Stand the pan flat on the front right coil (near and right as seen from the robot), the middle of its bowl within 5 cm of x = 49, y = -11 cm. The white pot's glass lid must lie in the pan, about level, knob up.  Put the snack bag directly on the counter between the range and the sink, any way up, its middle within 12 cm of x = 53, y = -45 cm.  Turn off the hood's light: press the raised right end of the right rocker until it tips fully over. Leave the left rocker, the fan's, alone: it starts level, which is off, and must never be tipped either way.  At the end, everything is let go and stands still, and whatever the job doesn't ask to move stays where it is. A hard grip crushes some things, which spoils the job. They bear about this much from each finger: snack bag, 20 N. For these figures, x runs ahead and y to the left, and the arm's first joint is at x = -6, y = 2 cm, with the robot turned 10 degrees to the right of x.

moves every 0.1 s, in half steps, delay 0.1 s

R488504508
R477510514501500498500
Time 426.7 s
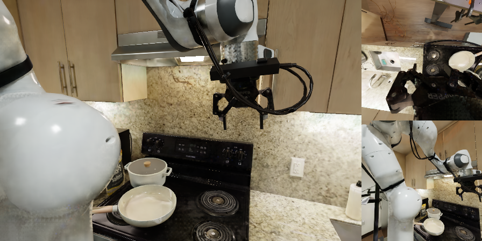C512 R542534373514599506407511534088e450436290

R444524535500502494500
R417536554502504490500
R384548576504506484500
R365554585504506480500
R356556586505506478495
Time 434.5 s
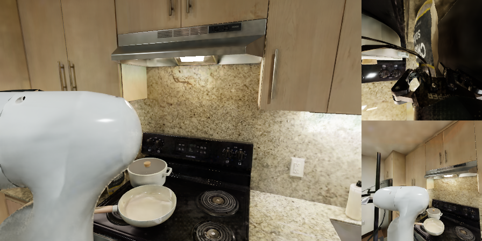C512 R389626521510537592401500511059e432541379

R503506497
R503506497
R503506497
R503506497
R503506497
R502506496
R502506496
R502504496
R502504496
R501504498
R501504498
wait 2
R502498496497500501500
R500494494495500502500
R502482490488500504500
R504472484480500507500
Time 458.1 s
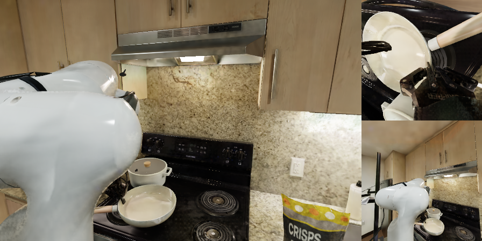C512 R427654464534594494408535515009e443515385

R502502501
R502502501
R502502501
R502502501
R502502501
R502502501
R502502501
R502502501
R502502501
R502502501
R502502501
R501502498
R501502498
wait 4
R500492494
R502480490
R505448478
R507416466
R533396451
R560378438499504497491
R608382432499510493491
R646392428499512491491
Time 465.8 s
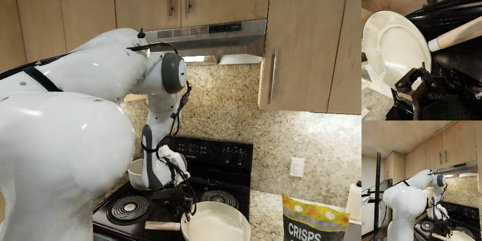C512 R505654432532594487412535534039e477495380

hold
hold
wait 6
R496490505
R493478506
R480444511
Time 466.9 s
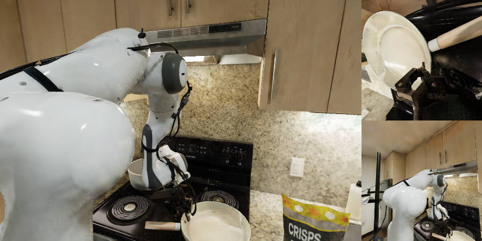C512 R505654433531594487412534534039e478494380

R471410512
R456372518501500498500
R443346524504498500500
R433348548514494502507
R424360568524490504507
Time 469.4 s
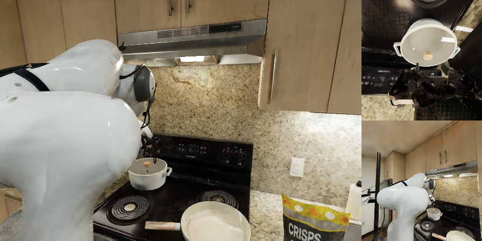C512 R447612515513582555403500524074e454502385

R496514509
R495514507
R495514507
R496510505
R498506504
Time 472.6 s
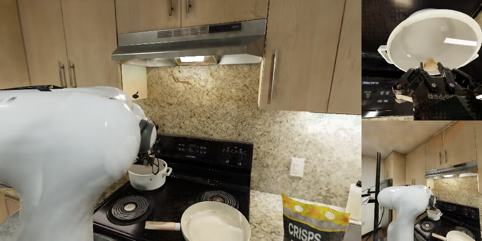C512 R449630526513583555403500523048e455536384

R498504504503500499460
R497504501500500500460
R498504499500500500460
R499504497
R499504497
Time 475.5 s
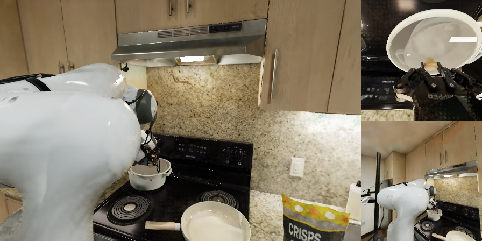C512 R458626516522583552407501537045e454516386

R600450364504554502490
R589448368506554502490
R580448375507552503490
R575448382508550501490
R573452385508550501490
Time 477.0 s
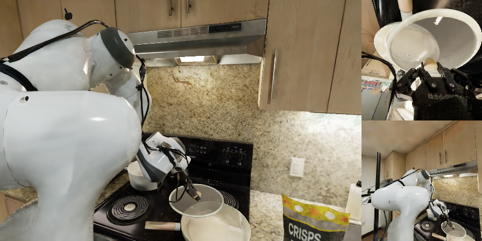C512 R522628437557582504489503599045e444487380

R576482425506546500490
R572490435506542500490
R551508467506530500490
R529526497506518500490
R506544526506508500490
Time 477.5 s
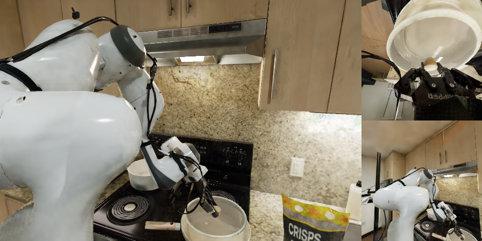C512 R538631415556582488518503598045e451487381

R494556547507502499490
R490560561507496499490
R492558566507494499490
R496554568507492499490
R500550567509494499490
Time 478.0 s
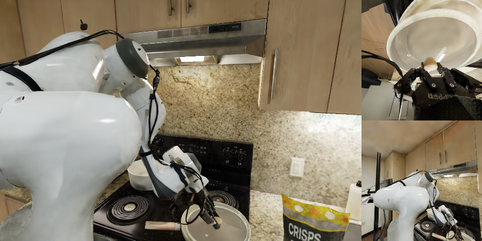C512 R538640411555582484523504597045e452494383

R500548567509494499490
R500548567509494499490
R496548563511494500490
R493554560510494502490
R490554556510494502490
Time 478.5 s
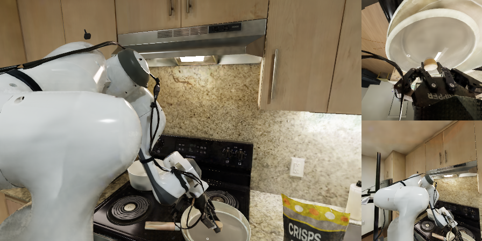C512 R539645413557581484522504598045e452500384

R488556549507496503490
R488552545507496503490
R488548540507496503490
R487542538507496503490
R485536535507498505490
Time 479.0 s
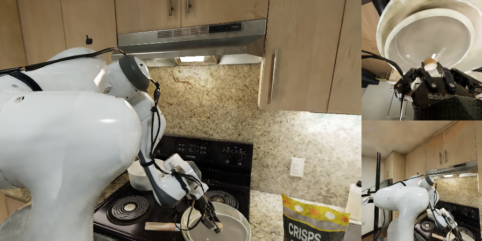C512 R540648415557581485521503598045e452503385

R485532535508498506490
R485532535508498506490
R485530535507498505490
R484530533507498505490
R488522530504496502490
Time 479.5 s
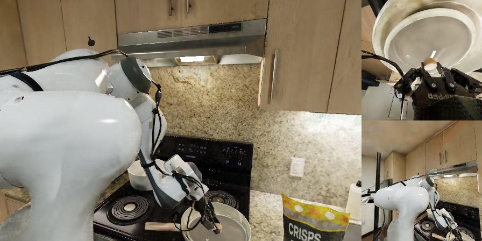C512 R539650416556582486522501597045e453505385

R491508527502494501490
R500500500500500500490
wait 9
R498500504
R496502509
R494502515
R492504518
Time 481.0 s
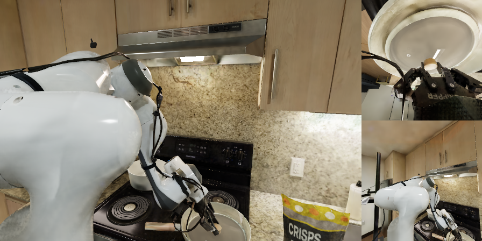C512 R539652417555582487523499597045e454506385

R493504517
R495502517
R495502517
R495502517
R495502517
R495502517
R495502517
R495502517
R495502517
R495502517
R495502517
R495502517
R495502517
R495502517498496499521
R495502517498496499521
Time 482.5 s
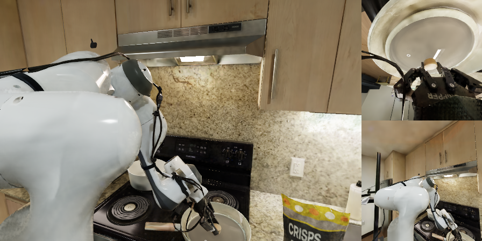C512 R539652417555582487524499597045e454506385

R495502517498496499521
R495500517498498499514
R499492517498498499505
R500490511
R500490506
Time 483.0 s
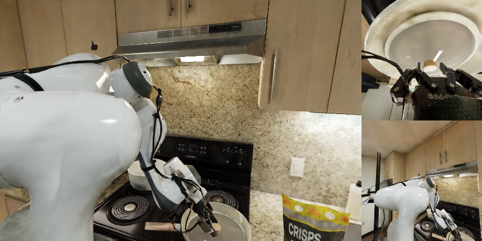C512 R538653419556582488523499597065e454508386

R502490501
R502492496
R502492496
R502492496
R501492498
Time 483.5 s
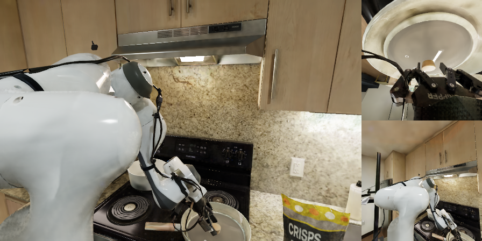C512 R538653419556582487523500597066e454507386

R498492499
R498494499
R497496497
R498498495
R496500494
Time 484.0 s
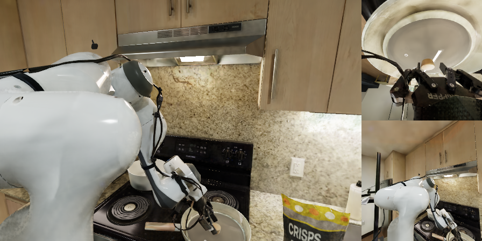C512 R538652420556582487523500597066e454507386

R498500495
hold
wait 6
R497486501
R497472501
R495434502
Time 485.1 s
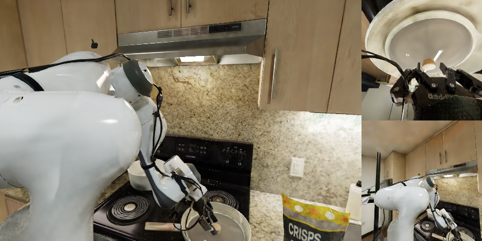C512 R538652419555582487523500597066e454505385

R493398501
R490354498
R488322493
R487308484497492507500
R486306477496484516500
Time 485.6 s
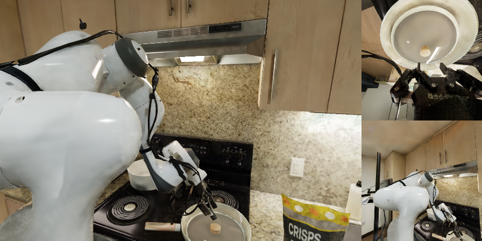C512 R537633421556582489521499598066e453490381

R490326466495472528500
R497342460495464537500
R502364460495458543500
R505376463496456546500
R506380470498454547500
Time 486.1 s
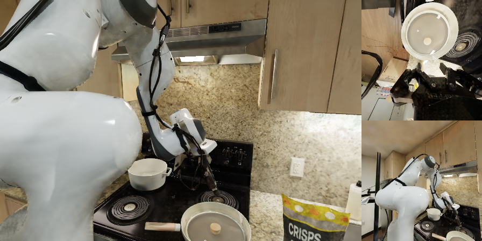C512 R536605418541591495501505600066e462461363

R505384472499454545500
R503388473499452545500
R500396474497452544500
R499396476497452544500
R501394481498452542500
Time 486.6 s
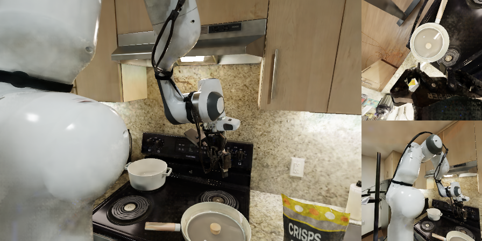C512 R538584412513599502468502595066e475445339

R506382490501450539500
R510370496504450536500
R513352501509450530493
R513338505513452525493
R512328512520456515489
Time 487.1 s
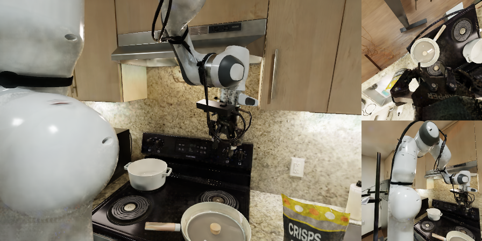C512 R538560408490599503438491578062e473440327

R510324517523460507495
R509322521529468499490
R507322525532472491494
R508322527537480485487
R507322529541484478492
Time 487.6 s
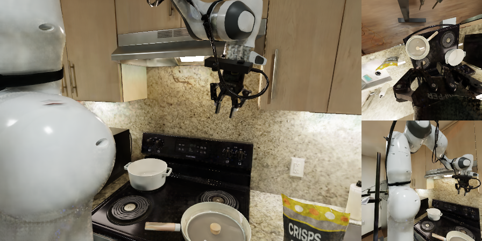C512 R538526411487598516420481556048e464436315

R507322531546488473485
R508322534550492469492
R510324539553496466486
R507328542554498464493
R505332541554498464486
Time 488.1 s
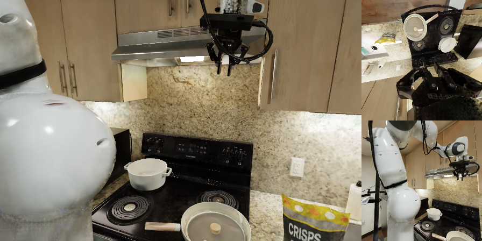C512 R537490416503591542411484542028e452435301

R505332541554496464492
R508332544555496466486
R510334550555496466493
R520344567557496467487
R529352586556494469493
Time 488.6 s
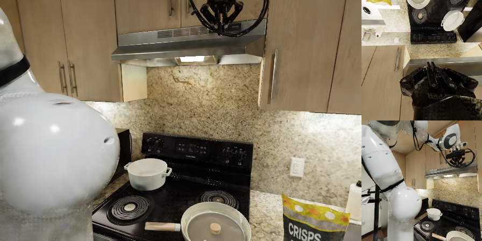C512 R535456423521568570406494533008e445436291

R545392616551494476492
R561424640545494480500
R574462656536494487500
R584490664527496492500
R581502650519498495500
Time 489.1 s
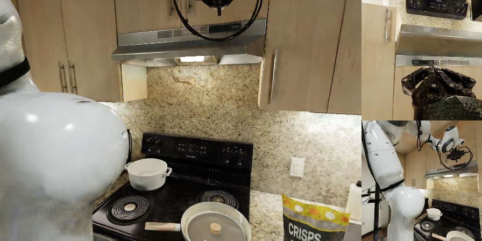C512 R537439441523541588403500526000e452436294

R577502633517500496500
R564494602512502496500
R554490579510504498500
R543486552507504499500
R535488536507506499500
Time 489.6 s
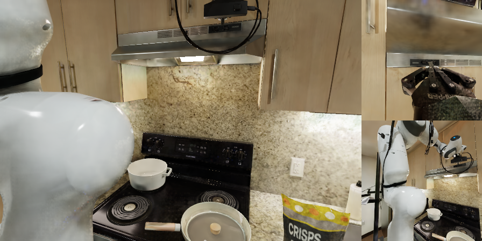C512 R544441458521534592403501522000e460435309

R532490526506506500500
R529494523504506500500
R528498522504506502500
R528500522504506502500
R526502521
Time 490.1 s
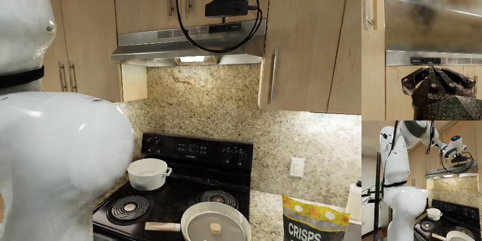C512 R545439460522532592403501523000e461435311

R519502517
R511500511
R503498503
R499496497
R496496494
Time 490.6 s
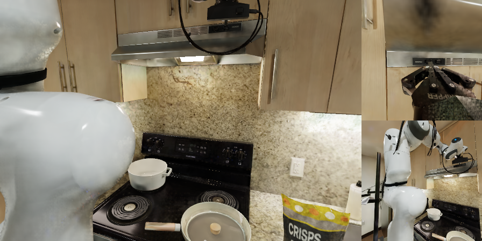C512 R548440463524532592403500525000e463436315

R497498492
R496502494
R496502494
R496502494
R496502494
R496502494
R496504494
R495506496
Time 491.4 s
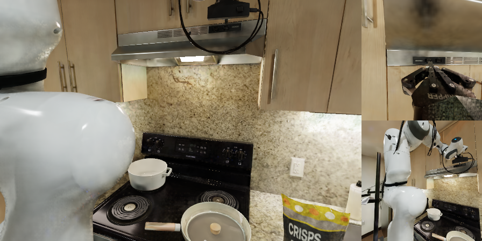C512 R548438462524531592403500525000e463436315

R495506496
R497504497
R496502498
hold
hold
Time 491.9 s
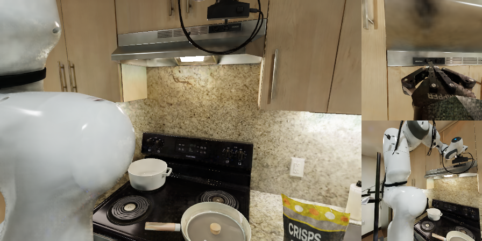C512 R548439462524531592403500525000e463436314

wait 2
R501504509500498500500
R504508517501496498500
R509512525503494499500
R515514532503494499500
R521514539504494500500
R527510546504494500500
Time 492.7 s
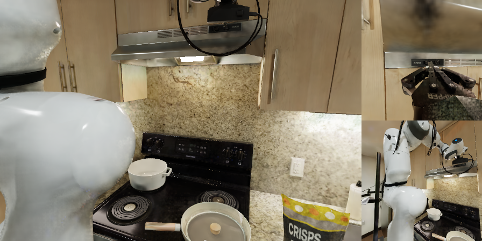C512 R547441463521531593403500522000e463436315

R527506546505496498500
R527502546
R524498540
R521494537
R521492533
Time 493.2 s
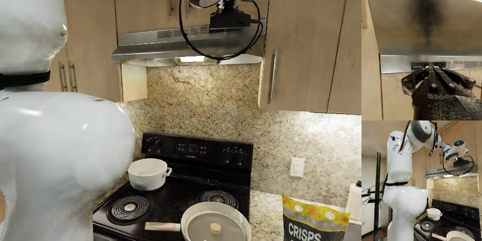C512 R549444468519529594402500520000e465437320

R521490528
R519492527
R520494525
R520494525
R520494525
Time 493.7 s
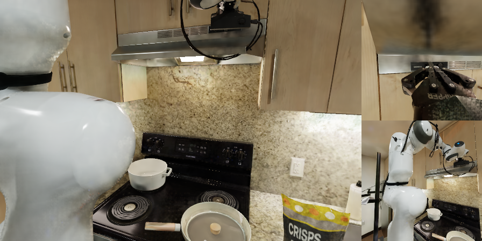C512 R550444470519529594402500520000e465437323

R520494525
R520494525
R519496523
R518496520
R517496518
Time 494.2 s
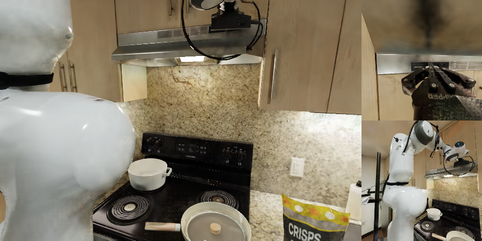C512 R551443472519529594402501520000e466438324

R515496517
R515496517
R513496516
R510496513
R510496513
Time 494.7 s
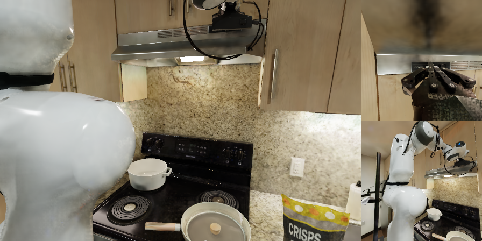C512 R552443472518529594402500519000e466438325

R510496513
R510496513
R510496513
R510496513
R510496513
R510496513
R510496513
R510496513
R507496505
R503494497
R496492479
R488490460
R480486440500502500519
R469484418500502500519
R462482404500500500540
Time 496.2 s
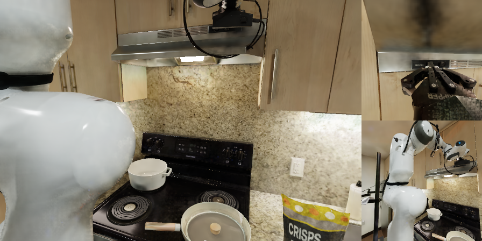C512 R551441470518528594402500519007e466437323

R458482396498500499540
R458488403496502498540
R461494412496502500540
R466504430496502500538
R472510447496502500528
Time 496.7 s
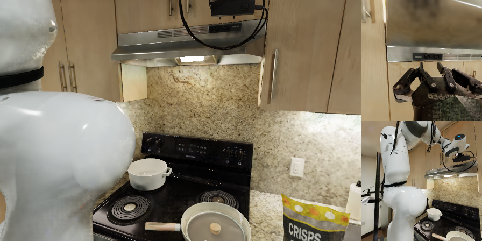C512 R547435457518526595402500519055e462435311

R479514463496502500519
R481516473495502502509
R484516481496502500500
R485516483
R485514483
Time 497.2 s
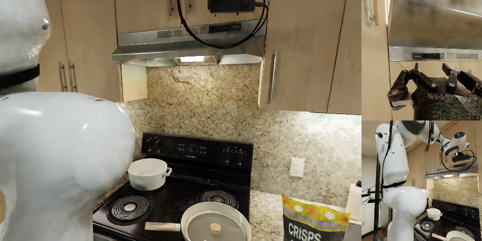C512 R546435454518526595402500518079e461435306

R485512483
R488508482
R493504484
R498502490
R502502496
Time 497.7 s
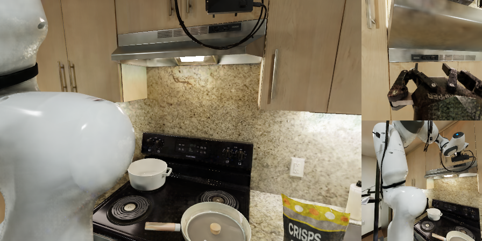C512 R544436452518528594402500519079e460435304

R504502502
R505500504
R505500504
R505498504
R505498504
R504498506
R504498506
R504498506
R502498505
R503496503
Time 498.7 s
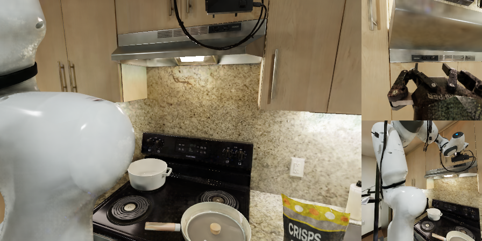C512 R544437451518528594402500519079e460435303

R503496503
R503496503
hold
hold
hold
